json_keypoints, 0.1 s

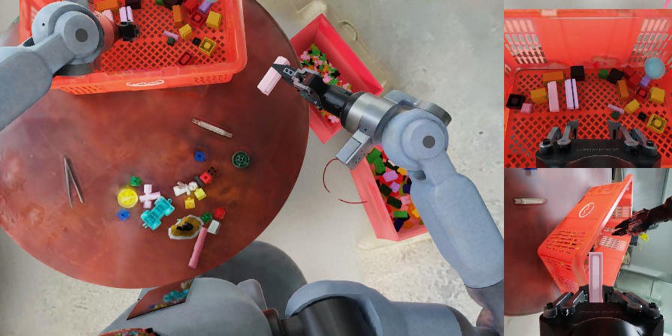R 447 -286 792, 76 49 -42, 25 37 89, 18. L 653 -13 718, 46 -16 -87, -27 -96 4, 42. Camera 141 -142 1561, 17 -5 -98, -28 -96 0
{"right": {"points": [355.0, -345.1, 842.2, 441.8, -292.9, 774.9, 451.2, -278.6, 809.2]}, "left": {"points": [597.9, 6.0, 823.0, 645.1, -43.3, 719.5, 661.7, 16.4, 717.2]}}

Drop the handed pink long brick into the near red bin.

{"right": {"points": [328.0, -391.9, 817.6, 415.4, -344.7, 749.6, 422.5, -337.3, 766.8]}, "left": {"points": [630.9, 10.5, 768.5, 679.5, -31.3, 662.5, 690.3, 29.8, 661.5]}}
